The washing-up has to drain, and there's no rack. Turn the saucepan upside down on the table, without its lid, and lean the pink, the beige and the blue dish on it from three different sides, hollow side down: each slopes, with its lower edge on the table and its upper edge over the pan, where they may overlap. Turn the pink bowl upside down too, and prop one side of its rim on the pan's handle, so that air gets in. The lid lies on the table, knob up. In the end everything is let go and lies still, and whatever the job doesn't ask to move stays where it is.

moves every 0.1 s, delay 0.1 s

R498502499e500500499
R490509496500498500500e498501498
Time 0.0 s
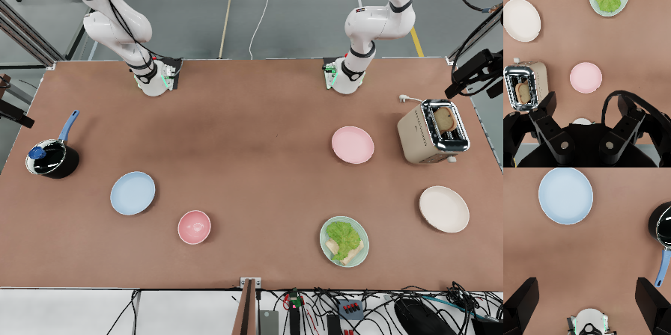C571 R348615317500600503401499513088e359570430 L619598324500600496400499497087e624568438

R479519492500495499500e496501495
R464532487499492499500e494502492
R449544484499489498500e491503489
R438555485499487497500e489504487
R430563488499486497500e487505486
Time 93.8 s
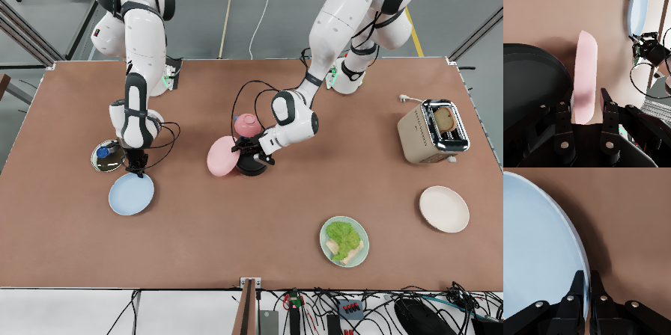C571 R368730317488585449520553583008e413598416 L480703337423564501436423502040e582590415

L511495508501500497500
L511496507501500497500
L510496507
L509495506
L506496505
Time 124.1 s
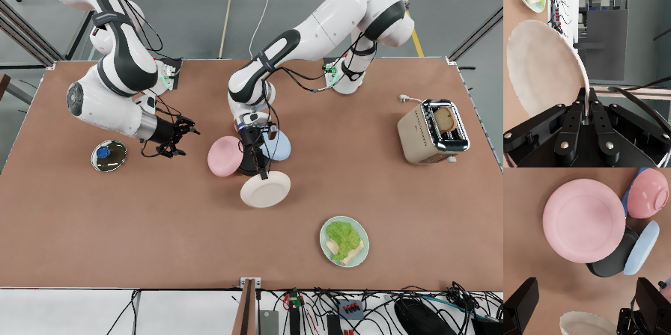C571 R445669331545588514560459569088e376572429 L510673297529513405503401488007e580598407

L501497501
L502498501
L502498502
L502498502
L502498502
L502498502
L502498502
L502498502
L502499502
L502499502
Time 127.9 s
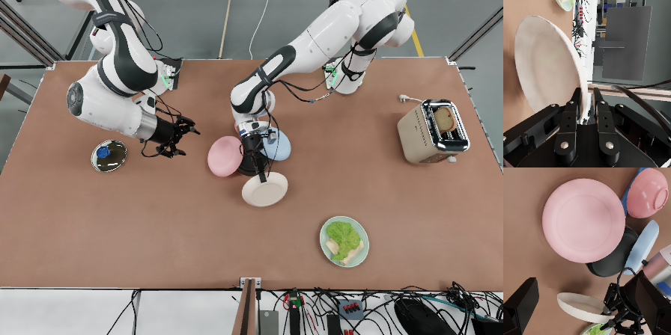C571 R445669331545588514560459569088e376572429 L509691301527524407507403477023e578603404

L494520530523499506507
L495523530525500506512
L497525529525500506506
L500521527522500505505
L501517526519500504500
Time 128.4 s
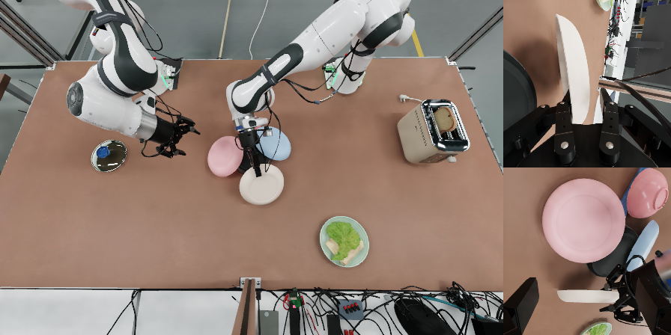C571 R445669331545588514560459569088e376572429 L504701310525550417515413453040e581601403

L501511526515500503500
L501507527512500502500
L501502527509500501500
L501498527508500501500
L501488529506500500500
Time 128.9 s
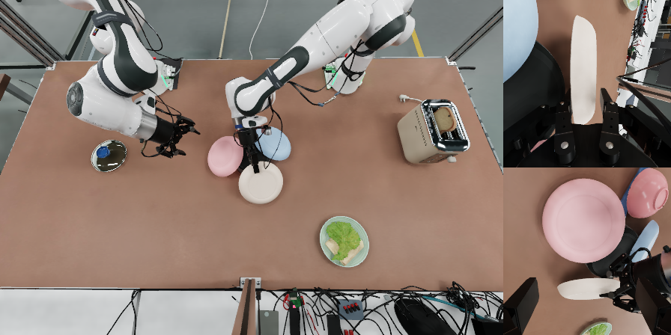C571 R445669331545588514560459569088e376572429 L502706317522562425519422441040e583601402

L501479531505500500500
L504479525503500499500
L507483518
L511488512502499498500
L512493509502499498500
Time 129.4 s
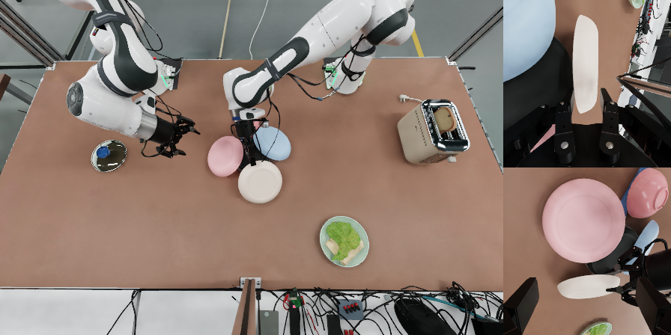C571 R445669331545588514560459569088e376572429 L499703323520565426520424439040e583598404

L512495508502499498500
L512495508502499498500
L510494506502499498500
L507494504
L504496502
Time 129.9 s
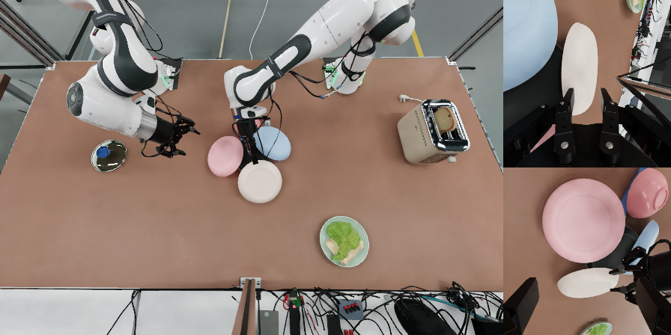C571 R445669331545588514560459569088e376572429 L501702325522565427519424438040e584596405

L501499501
hold
L499502500
L498502500
L498502499
L498502499
L498502499
L498502499
L498502499
L498502499
L497481504500500500512
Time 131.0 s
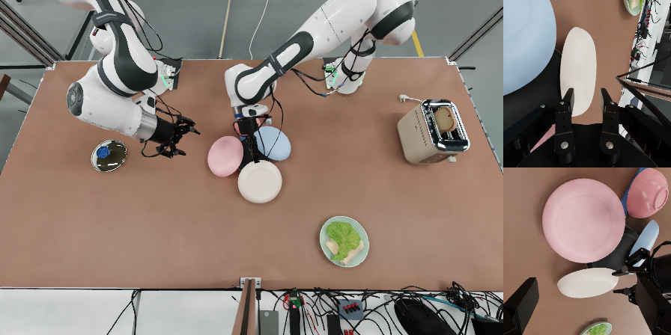C571 R445669331545588514560459569088e376572429 L502701326522566428519424437040e586594406

L495459509500500500512
L497439514500499501523
L500424517499498502512
L510422522499495506523
L521427526500492509513
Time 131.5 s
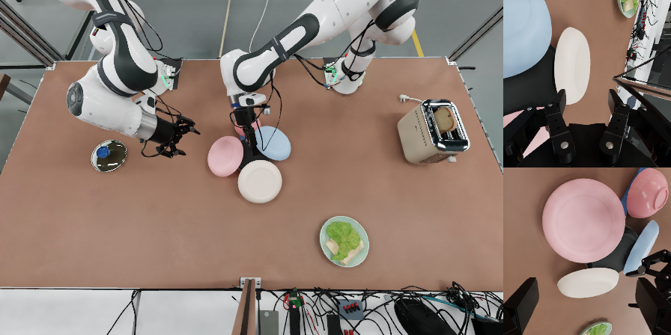C571 R445669331545588514560459569088e376572429 L500687330522568430522426436063e588589411

L534440531501489513524
L543451533501487515513
L536469523499490512512
L526483513497494508500
L515494506497497504500
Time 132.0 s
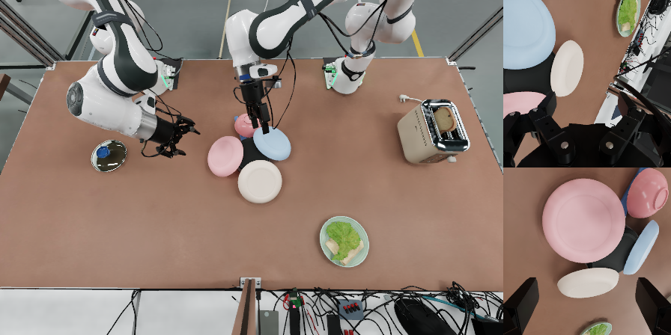C571 R445669331545588514560459569088e376572429 L508667340522573435540432438087e598577424

L506501503499499503500
L502501501499499503500
L500499500499500504500
L501498499499500503500
L502496499
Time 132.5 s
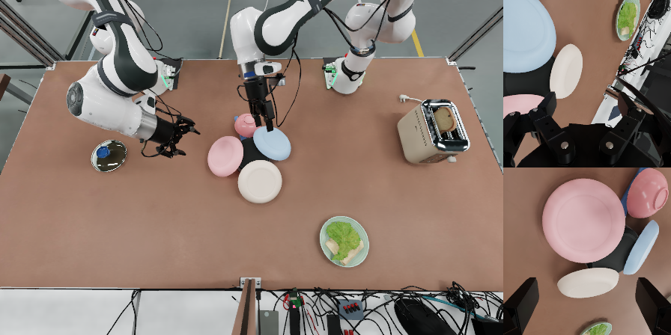C571 R445669331545588514560459569088e376572429 L510668342521573435542433439087e600575428

L503495500
L502496501
L501498501
hold
hold
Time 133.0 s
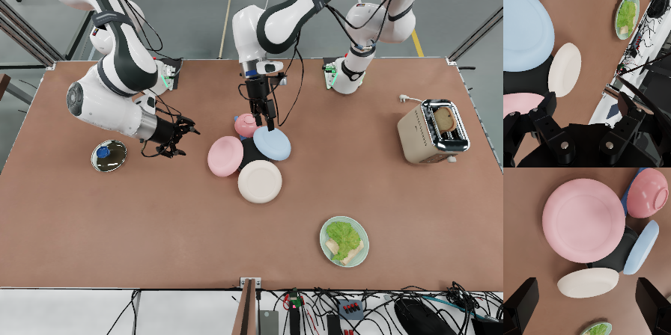C571 R445669331545588514560459569088e376572429 L511666342520572434543433440087e601574429

hold
hold
hold
hold
hold
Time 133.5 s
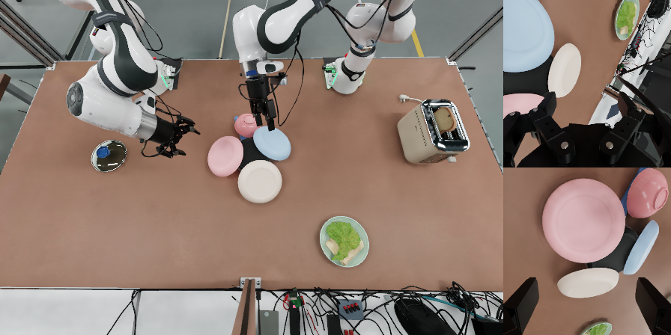C571 R445669331545588514560459569088e376572429 L511666341520572434543433440087e601574429

L498501500
L498501500
L498501500
L498501500
L498501500
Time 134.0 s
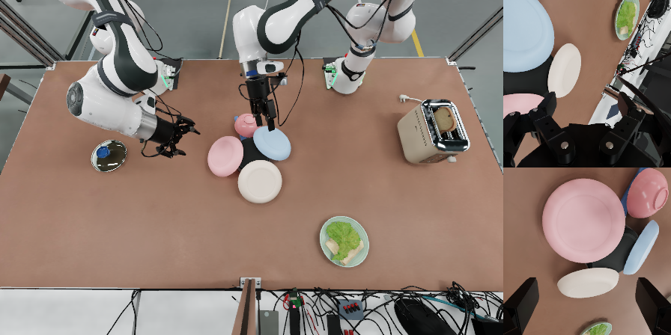C571 R445669331545588514560459569088e376572429 L511666341520572434543433440087e601574429

L498501500
L498501500
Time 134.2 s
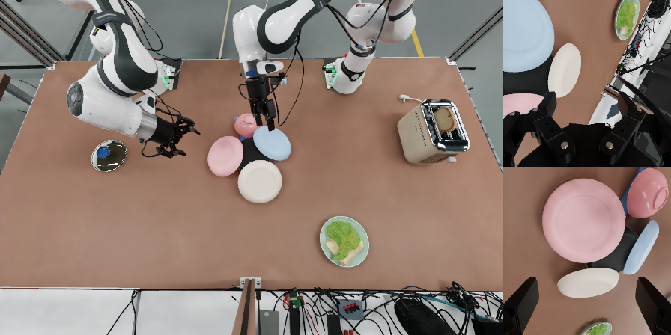C571 R445669331545588514560459569088e376572429 L511666342520572434543433440087e601574429

done
